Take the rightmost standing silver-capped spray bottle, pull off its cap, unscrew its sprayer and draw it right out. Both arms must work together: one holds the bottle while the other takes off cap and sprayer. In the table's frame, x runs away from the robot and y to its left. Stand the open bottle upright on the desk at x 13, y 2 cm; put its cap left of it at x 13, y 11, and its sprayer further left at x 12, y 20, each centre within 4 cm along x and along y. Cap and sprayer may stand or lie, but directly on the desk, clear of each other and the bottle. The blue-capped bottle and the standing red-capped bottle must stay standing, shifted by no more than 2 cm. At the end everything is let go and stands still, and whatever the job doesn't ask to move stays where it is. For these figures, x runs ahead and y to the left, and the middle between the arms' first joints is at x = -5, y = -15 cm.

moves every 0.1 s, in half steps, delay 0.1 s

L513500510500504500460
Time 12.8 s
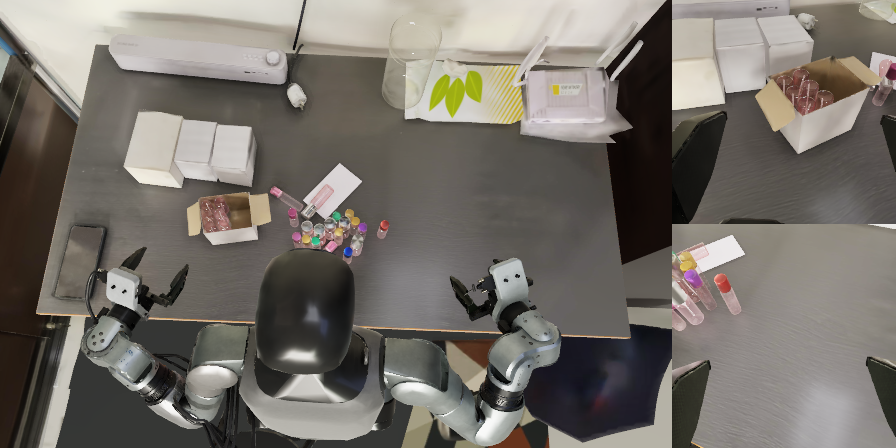C572 R563718301467558574593508535082e563714238 L427721307539529587592496460082e441728243

L526500519503506499460
L559498546504514500467
L582498566505522499486e494508527
L610500586507530500495e490512545
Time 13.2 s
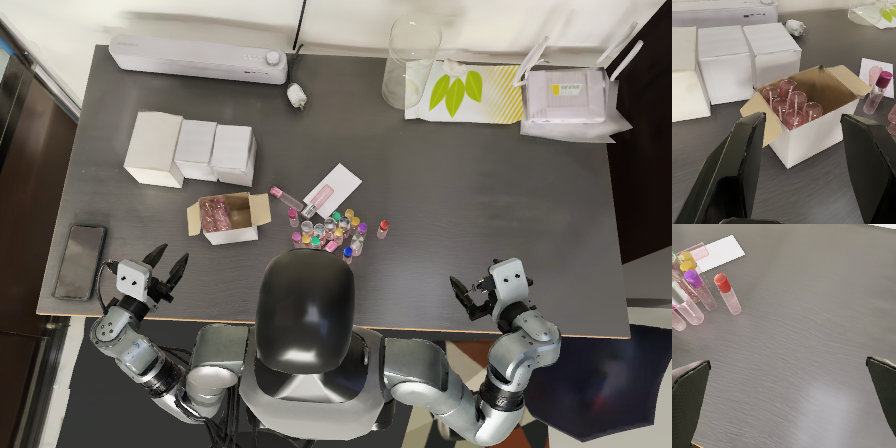C572 R563718301467558574593508535082e563714238 L433721312544527586589496456037e441729246

L630502595508534498500
L646502595508538498500
L647508589503538502500
L657518565500542507500
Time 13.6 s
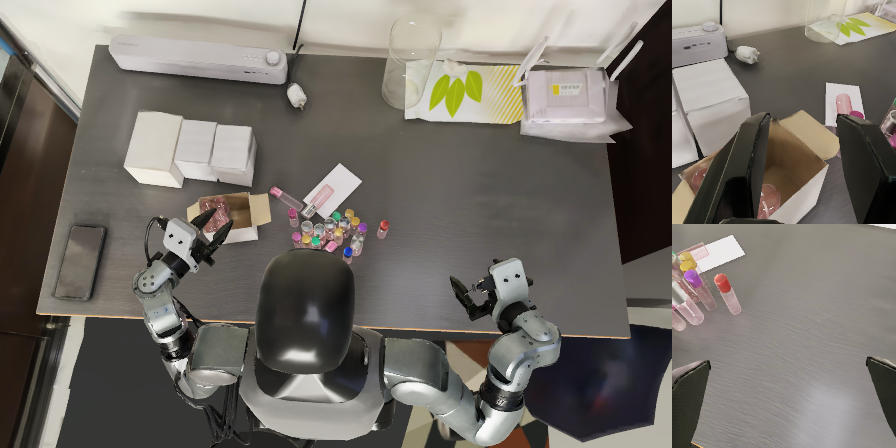C572 R563718301467558574593508535082e563714238 L455721329561521576579497438035e440732257

L662528542497544510500
L664538500491548516500
L661540468488548521500
L642542441486542524500
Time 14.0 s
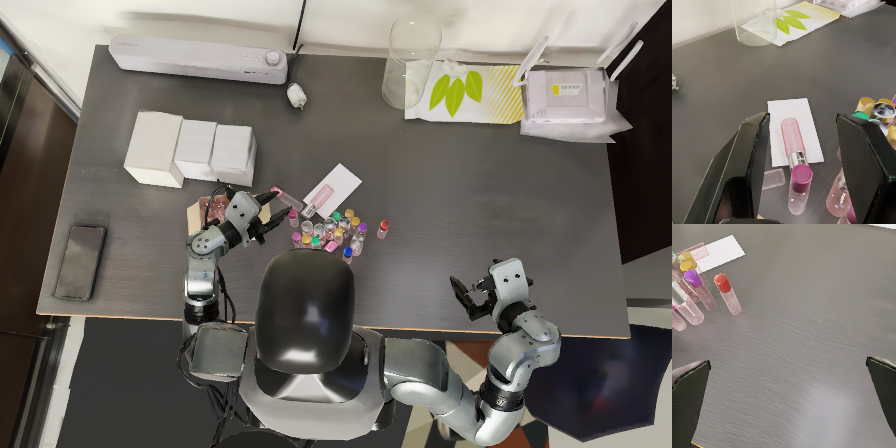C572 R563718301467558574593508535082e563714238 L482726334577528557560499420035e443733270

L628534430489538524500
L601526436491532520500
L585520445494526515500
L557514461496518511500
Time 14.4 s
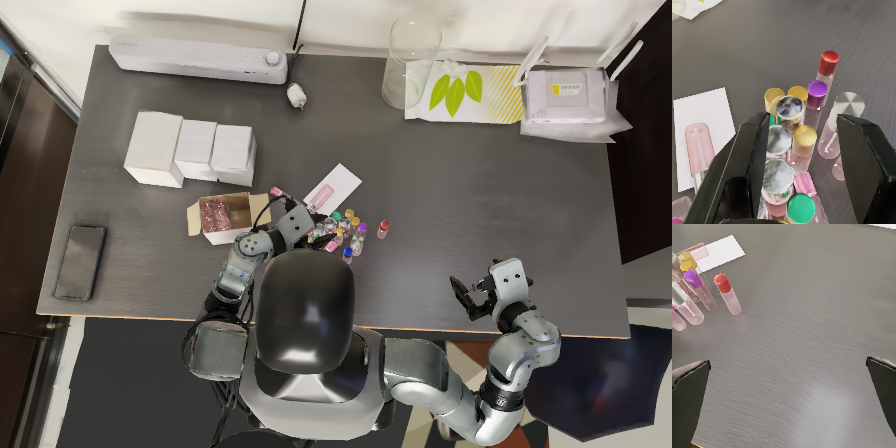C572 R563718301467558574593508535082e563714238 L504734323583544535540498408035e446733276

L541508473498512508500
L523498488502508504500
L512492495504504500500
L506490501
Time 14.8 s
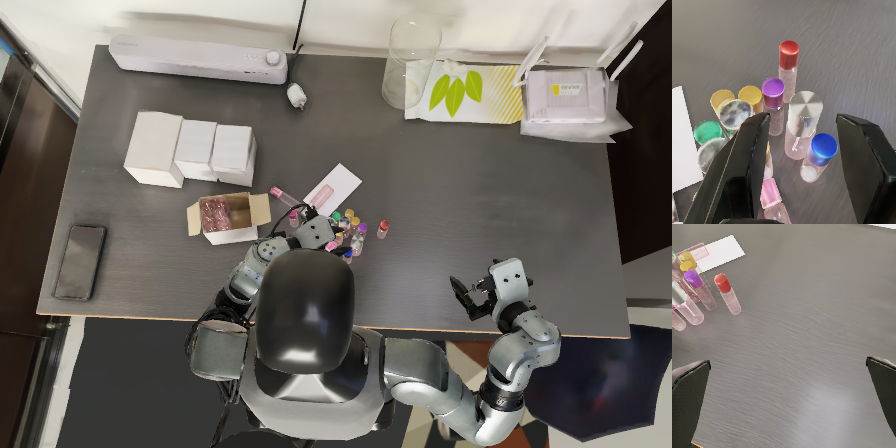C572 R563718301467558574593508535082e563714238 L509736319583548529535497406035e448733278

L504488505
L505488503
L505488503
L505488503
L505488503
L502488504
L502488504
L505488503
L505488503
L505488503
L505488503
L502488504
L502488504
L505488503
L505488503
L505488503
L505488503
L505488503
L502488504
L502488504
L505488503
L505488503
L505488503e477488517
L502488504e454474529
L509486496502506497500e438462536
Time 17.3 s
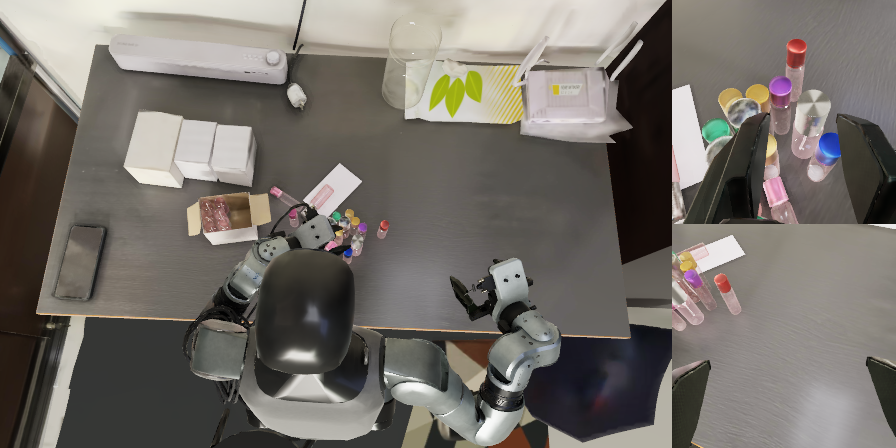C572 R563718301467558574593508535082e563714238 L508736320581549532537499407035e446732279

L511486497501504494500e443456534
L515486495500504493500e446450534
L512486495500502493500e452446532
L512486495500502493500e458440533
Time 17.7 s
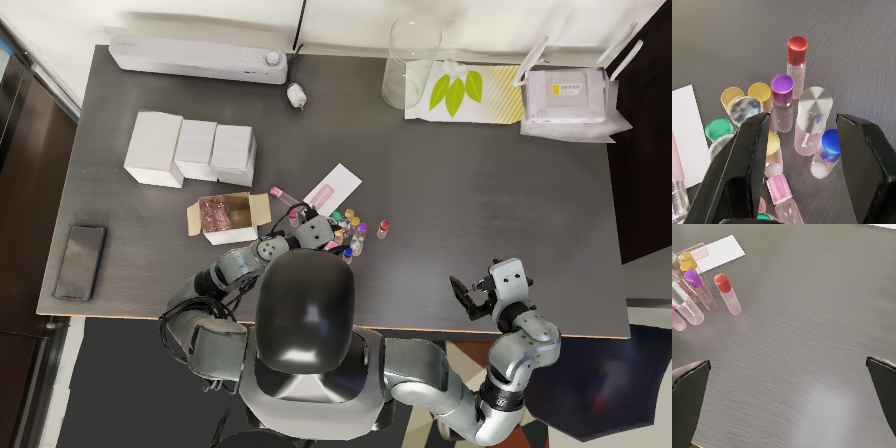C572 R563718301467558574593508535082e563714238 L508736320581549531536501407035e435723284

L511488497500502493500e464436535
L510490499500502493500e473432535
L510490499499500495500e479430536
L508492498e490448526
